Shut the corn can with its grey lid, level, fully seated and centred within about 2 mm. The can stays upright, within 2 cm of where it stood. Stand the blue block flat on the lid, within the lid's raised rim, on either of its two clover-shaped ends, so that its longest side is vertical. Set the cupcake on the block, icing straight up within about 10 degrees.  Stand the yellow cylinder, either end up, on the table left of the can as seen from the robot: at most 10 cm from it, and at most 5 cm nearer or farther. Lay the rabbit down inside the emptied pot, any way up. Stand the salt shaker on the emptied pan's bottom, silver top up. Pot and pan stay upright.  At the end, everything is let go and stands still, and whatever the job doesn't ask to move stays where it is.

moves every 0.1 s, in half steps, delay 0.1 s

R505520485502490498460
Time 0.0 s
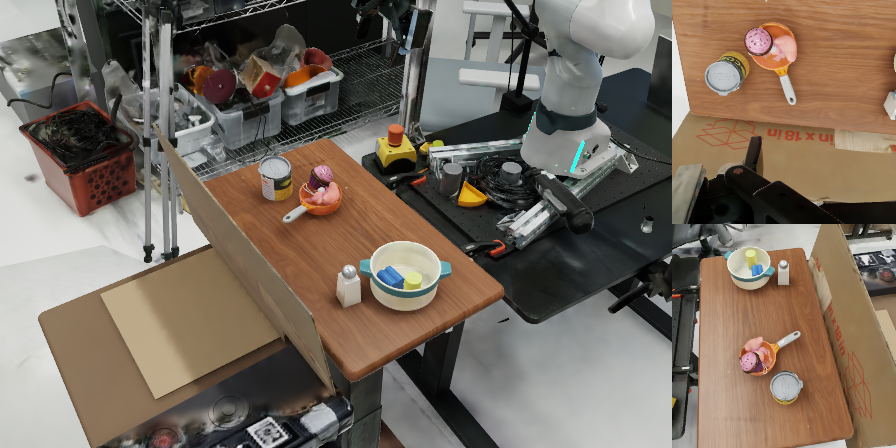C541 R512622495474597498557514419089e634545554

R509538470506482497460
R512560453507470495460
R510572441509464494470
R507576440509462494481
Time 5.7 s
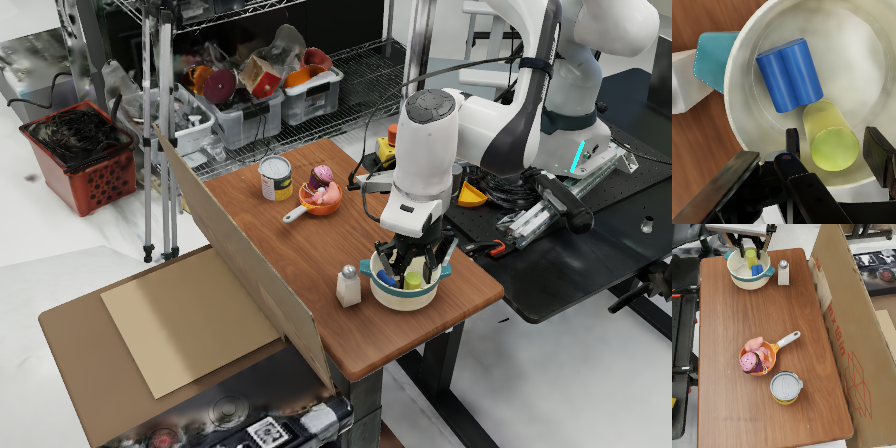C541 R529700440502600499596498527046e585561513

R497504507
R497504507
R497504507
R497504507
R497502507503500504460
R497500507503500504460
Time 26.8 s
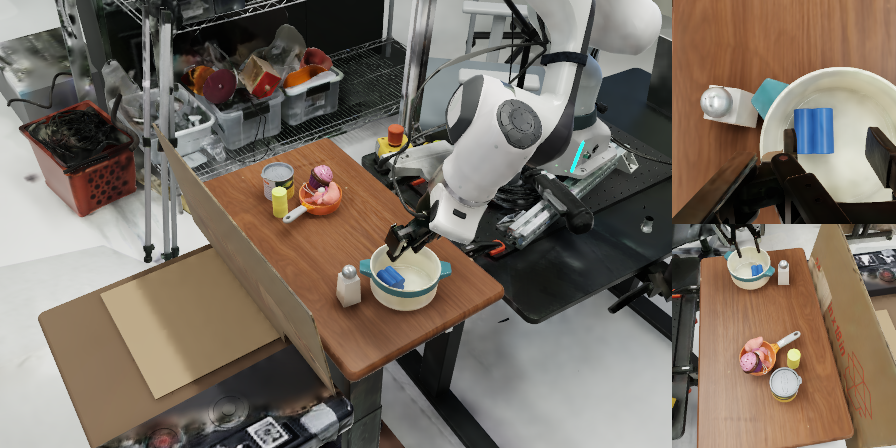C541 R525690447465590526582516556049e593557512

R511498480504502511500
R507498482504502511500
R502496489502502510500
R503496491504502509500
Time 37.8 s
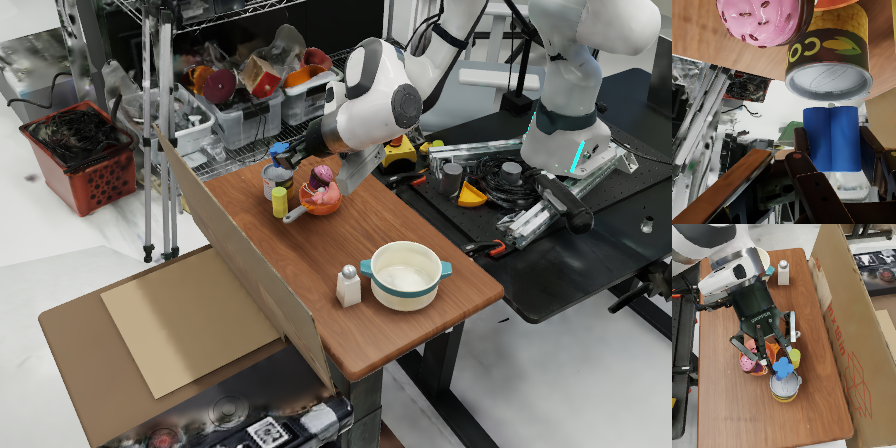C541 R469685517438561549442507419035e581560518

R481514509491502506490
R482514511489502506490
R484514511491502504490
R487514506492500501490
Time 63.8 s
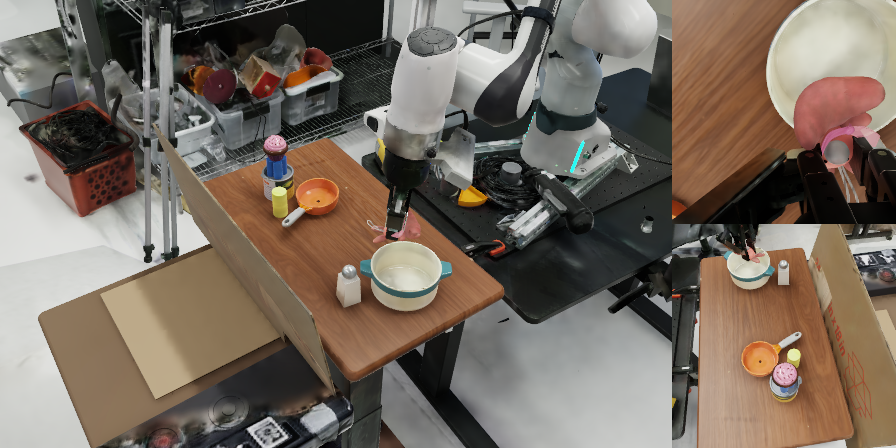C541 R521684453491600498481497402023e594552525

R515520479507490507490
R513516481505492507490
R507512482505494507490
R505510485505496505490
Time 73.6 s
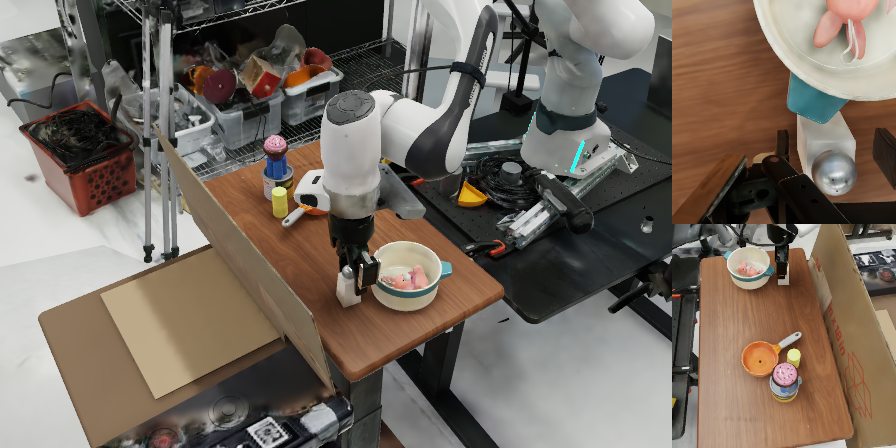C541 R503702442504600500540498408058e570571514

R486504501501500508460
R488504500501500508460
R492504499501500506460
R498502500501502504460
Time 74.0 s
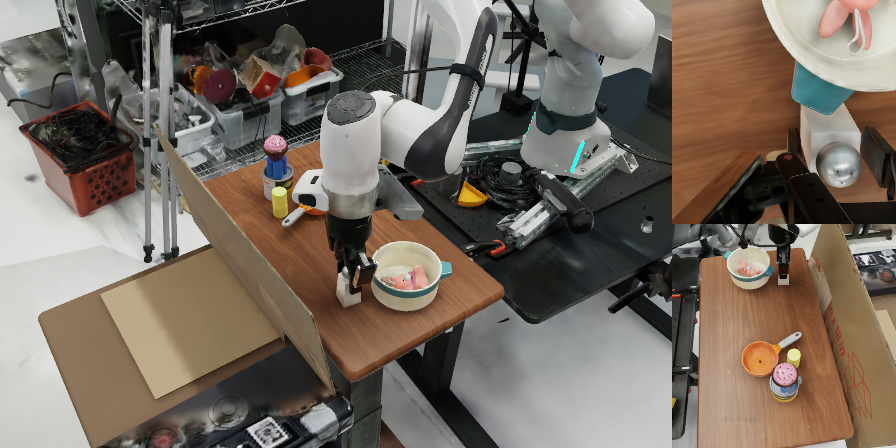C541 R501702442501600500541499409034e570571514

R500500500500502502466
R502500502500502500470
R503500504500502500470
R503500504500502500470
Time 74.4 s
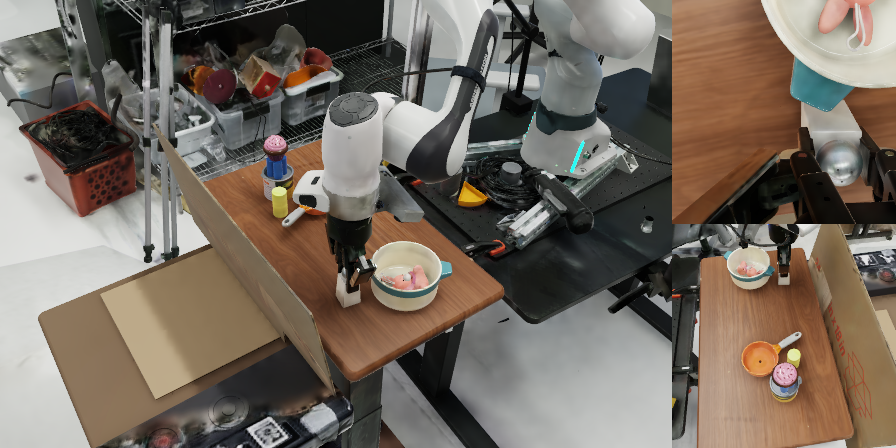C541 R501702442500600500540500408030e570571514

R503474504
R503448504
R503416504
R505386503
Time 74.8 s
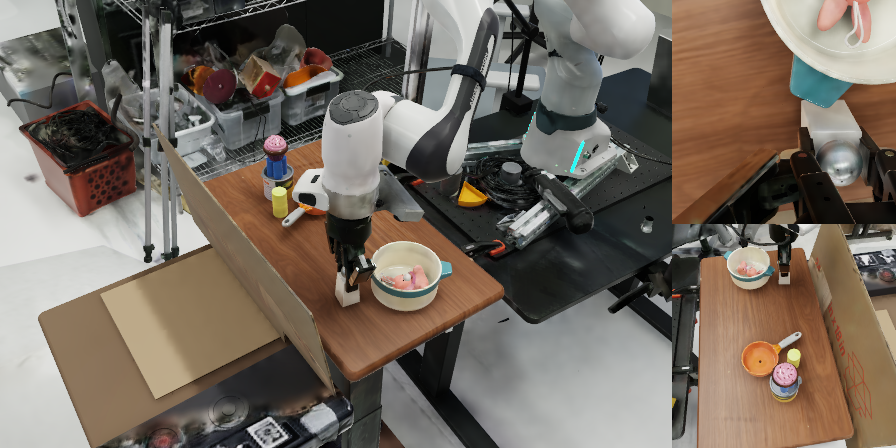C541 R500698441498600499540500408030e572569515

R512370508
R516362509
R520390533501500492490
R520422557501498492490
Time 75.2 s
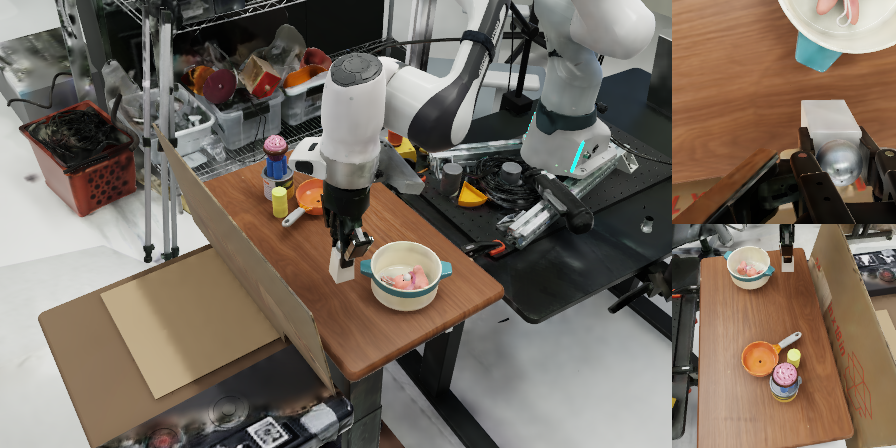C541 R498682442496600501539502408030e576564518

R519462584498496490490
R518490602498496490490
R518504611498496490490
R513504607497496492490
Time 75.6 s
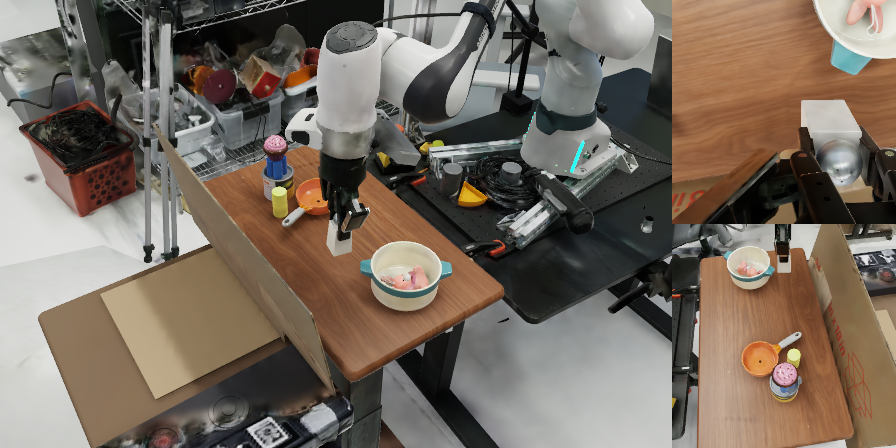C541 R497680455498600502538503408030e580560522

R509502604495494495490
R508500600495494495490
R506500599493494495490
R506500599493496495490
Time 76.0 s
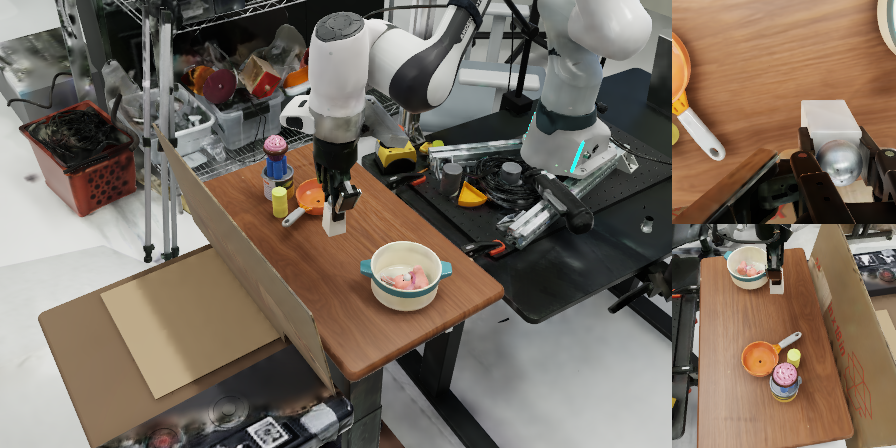C541 R495682470499600503538503408030e581557527

R505502597493496497490
R505504597493496497490
R505504595493494497490
R505506595493494497490
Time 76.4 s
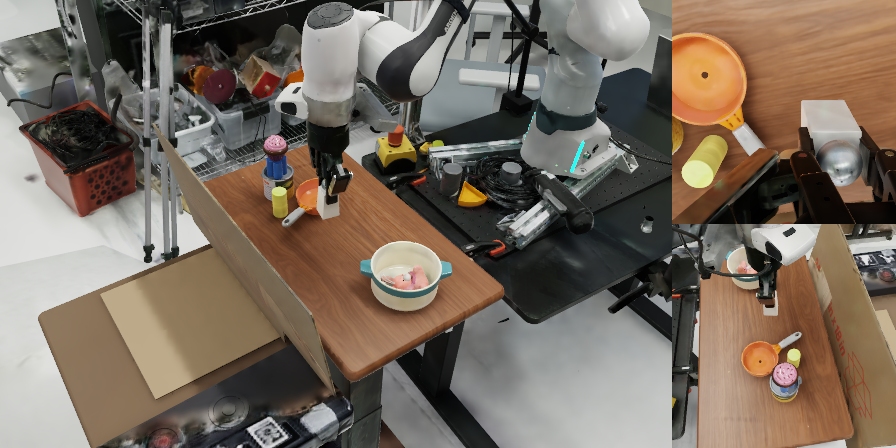C541 R492685486499600503538503408030e581556532

R503506593493494497490
R503506587493496497490
R506504576493496497490
R507502562494496499490
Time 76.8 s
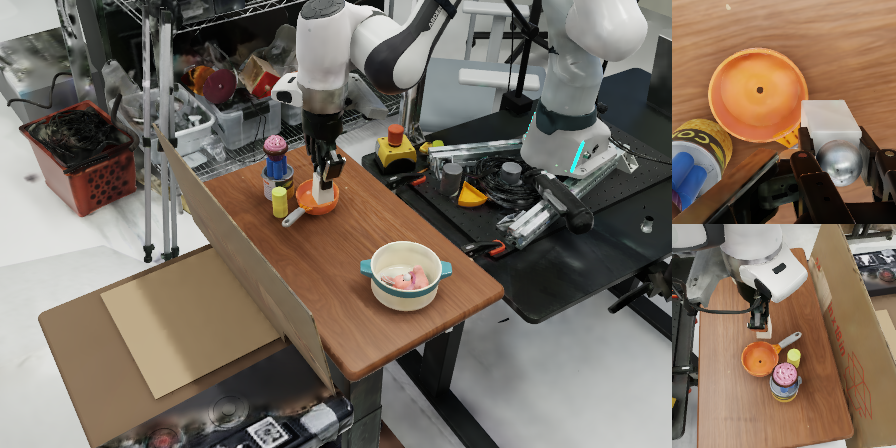C541 R490688499500600503538502408030e581556535

R511496537494496499490
R513494528494496499490
R512492524493494497490
R512492524493494497490
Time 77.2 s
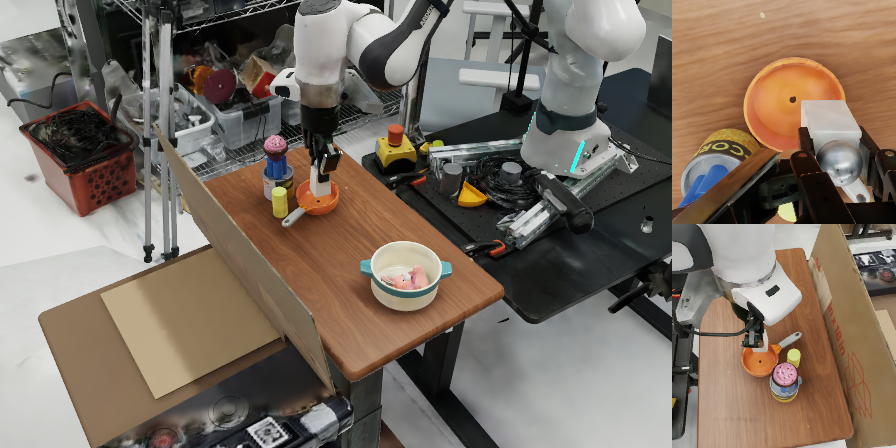C541 R489689504499600503538503408030e580555537

R511492525493496497490
R510492523494496499490
R512494520494496499490
R511494518494496499490
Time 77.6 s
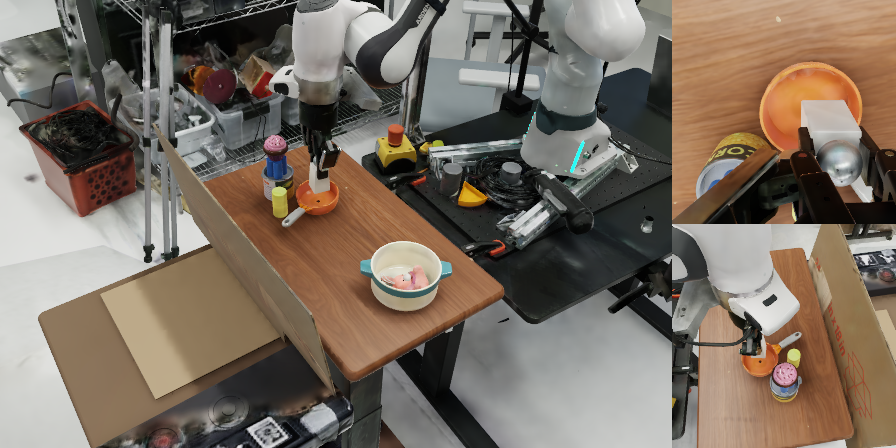C541 R488690508499600502539503408030e580555537

R512494520494496499490
R511492514494496499490
R512490510493496497490
R513490504493496497490
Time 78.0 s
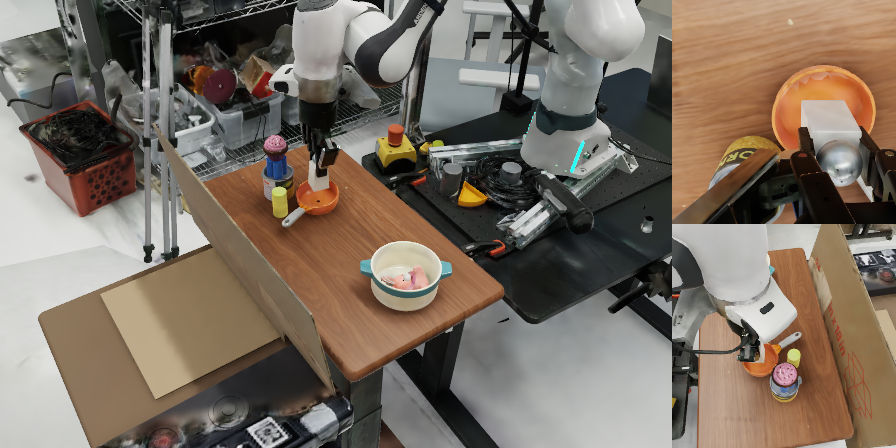C541 R488691510499600503538503408030e580555538

R514488501493496497490
R514488499495496497490
R514488499495496497490
R514490501496496499490
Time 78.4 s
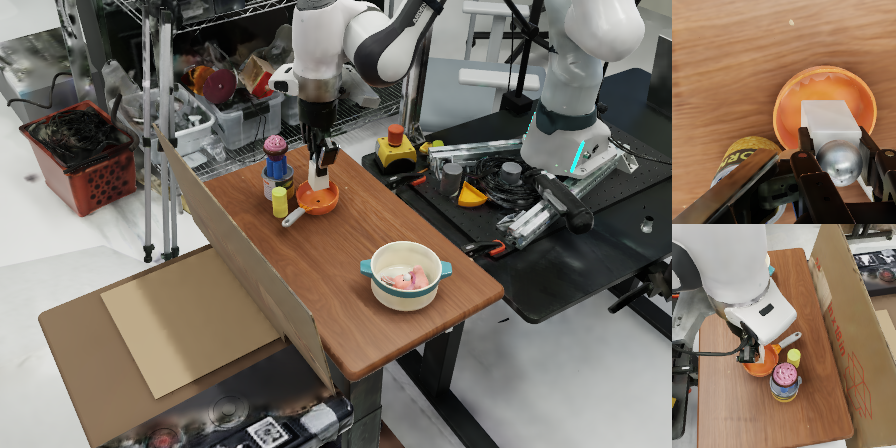C541 R488690510500600501539501408030e580555538

R513492502
R510494500
R506496499
R503500495
